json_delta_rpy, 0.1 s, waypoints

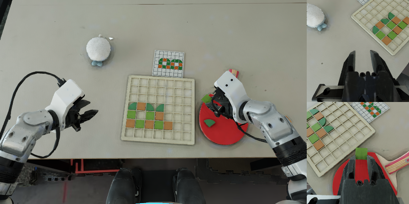R 335 -174 62, 51 49 -71, 69 -72 0, 24. L 317 175 83, 50 -55 -67, -72 -69 2, 33. Camera 89 3 678, 38 -1 -93, -2 -100 0

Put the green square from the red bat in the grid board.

{"right": {"position": {"x": -5.4, "y": 32.9, "z": -3.2}, "rotation": {"roll": -1.8, "pitch": 5.5, "yaw": 11.7}, "grip": 0.13}, "left": {"position": {"x": 0.5, "y": 4.2, "z": 3.1}, "rotation": {"roll": 0.3, "pitch": -0.5, "yaw": 0.7}}}
